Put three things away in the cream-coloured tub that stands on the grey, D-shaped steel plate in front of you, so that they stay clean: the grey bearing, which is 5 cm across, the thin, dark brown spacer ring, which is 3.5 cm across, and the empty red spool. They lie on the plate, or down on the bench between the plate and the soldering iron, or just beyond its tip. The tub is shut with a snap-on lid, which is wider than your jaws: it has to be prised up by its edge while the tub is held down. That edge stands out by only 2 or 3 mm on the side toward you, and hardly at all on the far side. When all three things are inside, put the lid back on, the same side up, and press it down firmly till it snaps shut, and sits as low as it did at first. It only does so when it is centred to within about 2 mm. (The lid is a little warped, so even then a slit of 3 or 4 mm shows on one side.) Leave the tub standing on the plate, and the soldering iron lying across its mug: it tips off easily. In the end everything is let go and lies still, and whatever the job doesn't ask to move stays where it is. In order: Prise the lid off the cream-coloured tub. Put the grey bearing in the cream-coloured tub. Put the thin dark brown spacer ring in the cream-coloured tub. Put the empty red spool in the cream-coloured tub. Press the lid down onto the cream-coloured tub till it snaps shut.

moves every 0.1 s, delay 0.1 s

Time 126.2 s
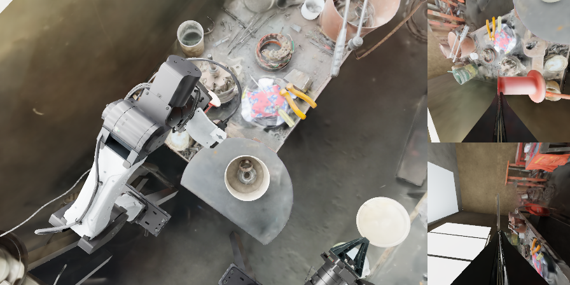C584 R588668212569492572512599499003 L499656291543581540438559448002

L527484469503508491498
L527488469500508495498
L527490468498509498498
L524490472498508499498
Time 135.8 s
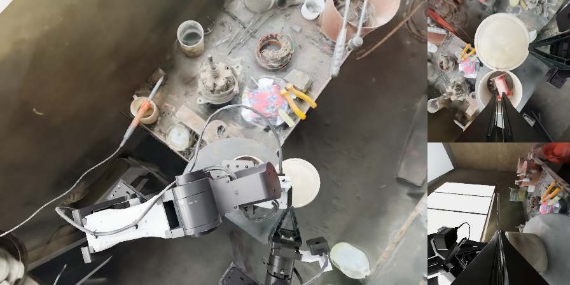C584 R544668231515491598510599508003 L524661246545589510501511401010

R474510501498490500498 L495488499494481494490
R473510501498489500498 L495487499494482494490
R472509501498489500498 L495487499494483494500
R480508500498492500498 L495487499497487494500
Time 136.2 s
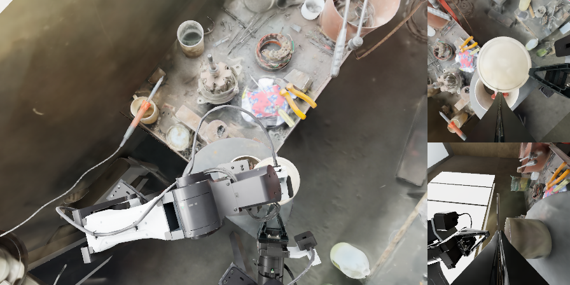C584 R535669231504491600509599509003 L524661246544589511519503402000

R482508500499493500498 L496488499499492495500
R483508500499493500498 L496489499500495496500
R483508501499493500498 L496488500501497496500
R485506501499494500498 L496488500502498496500
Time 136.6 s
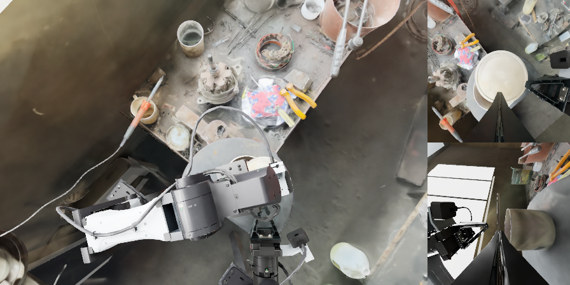C584 R530669232498491600509599509003 L524660245544589512527499404000

R485506501499494500498 L497488500502498496500
R486506500499494500498 L497490500502499497500
R487506500499494500498 L497491500501499497500
R487506500499495500498 L497494500
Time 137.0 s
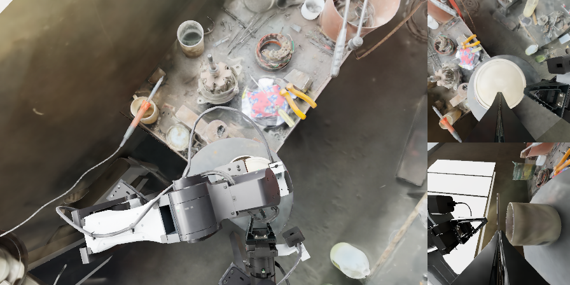C584 R527669231493490599508599510003 L524659246546588513528500404000

R489505500499496500498 L498497499
R492506500499497500498
R496505501
R497505501
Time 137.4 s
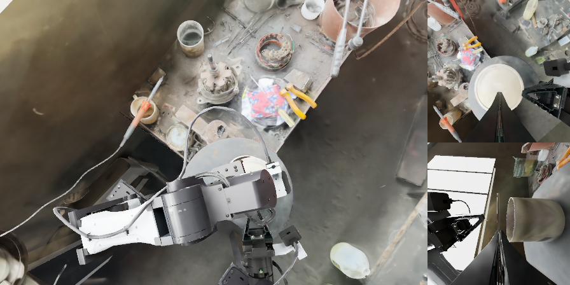C584 R524669231490490599508599510003 L523657245547587514529500404000

R497505501
R497505500
R497505500
R498504500
R498502500
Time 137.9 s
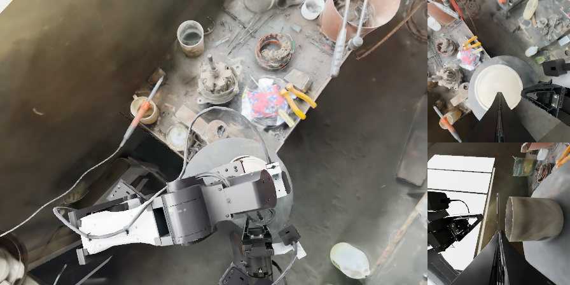C584 R524669231490491599508599510003 L523657245547587514529500404000

R499502500
hold
hold
hold
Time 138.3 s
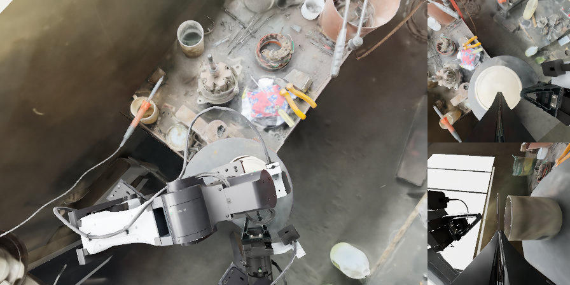C584 R524670231489491599508599510003 L523657245547587514529500404000

hold
hold
R499503501 L500507501
R498507502 L499514502500500502500
R497510503 L498519502499500503500
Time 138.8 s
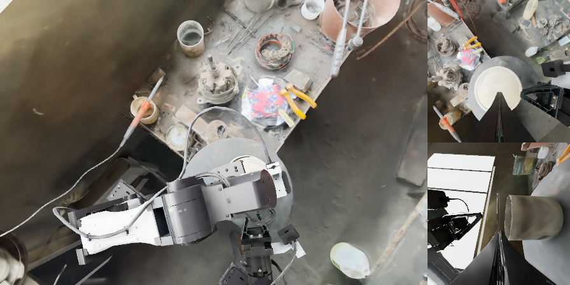C584 R523670231489491599508599510003 L523658245547587514529500404000

R499511503 L497518502499500503500
R500508502 L497515503
R500507501 L497510502
R499506501 L496509502500500502500
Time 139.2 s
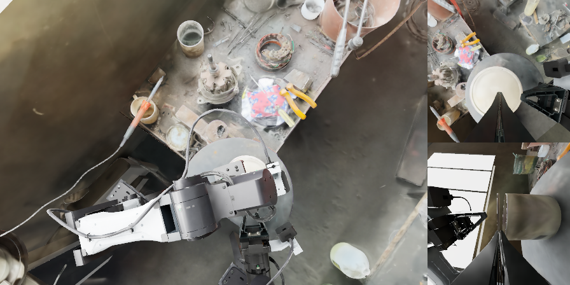C584 R523672232489490599508599511003 L523663245545588513529500404000

R499505501 L497509502
R499505501 L497511503
R500506501 L497512503499500502500
R500505500 L497510503
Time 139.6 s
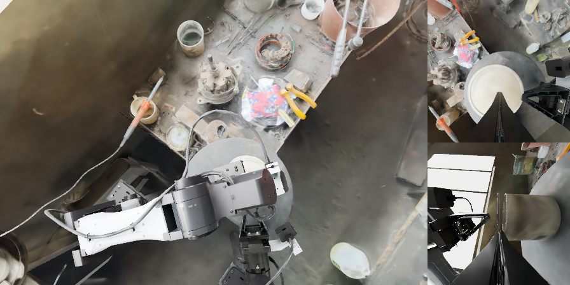C584 R523672232489490599508599511003 L523665245544589513529500404000

R499505500 L497507503
R499504500 L498505503
R499504500 L497503503
R499504500 L498503504
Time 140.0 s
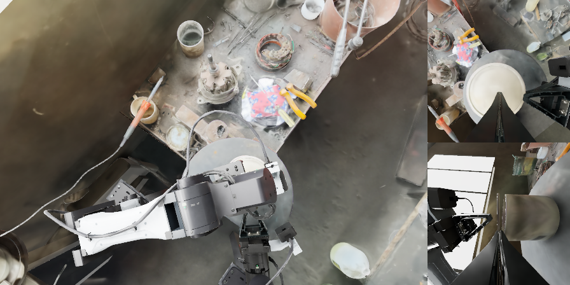C584 R523673232490490599508599511003 L522666245542590513529500404000

R499504500 L498503504
R499504500 L498502502
R499503500 L499502501
R499503500
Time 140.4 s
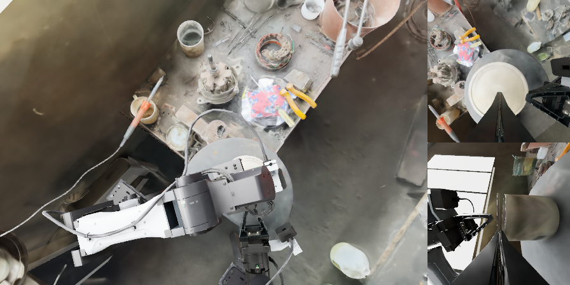C584 R523673232490490599508599511003 L522667246542590513529500404000

R499503500
R499503500
R499503500
R499503500
R499503500
R499502501
R499502501
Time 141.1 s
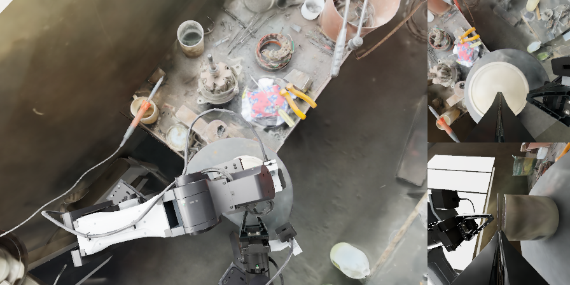C584 R523673232490490599508599511003 L522667246542590513529500404000

R499502501
R499502501
R499502501
R499502501
R499502500
R499502500
hold
L501505500
L502511501
R499503501 L502516501
R499504501 L502517501
R500507501 L500517501500500503500
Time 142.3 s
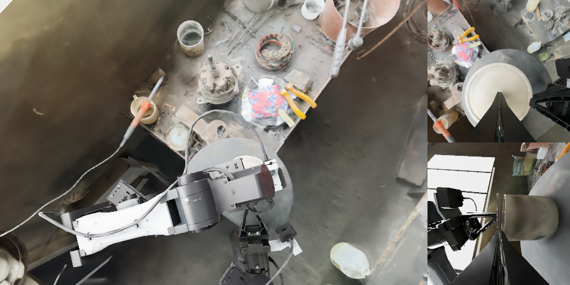C584 R523673232490490599508599511003 L523670247544589513529500404000

R500508501 L497522501498500508500
R499508501 L496528501498500512500
R499507501 L495533501497500514500
R499506501498499500514 L494539501497499516500
